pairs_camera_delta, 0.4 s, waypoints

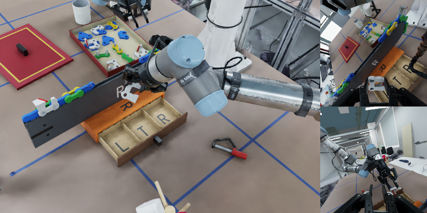R -59 -266 953, 40 83 -39, -91 42 -3, 30. L -79 -66 957, -46 20 86, 85 38 37, 48. Camera 904, 7 -66 -75

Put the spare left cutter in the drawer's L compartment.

R: grip=-1 | L: position x=-20 y=+63 z=+25 rotation rx=-30.5 ry=+7.3 rz=+10.7 grip=-40
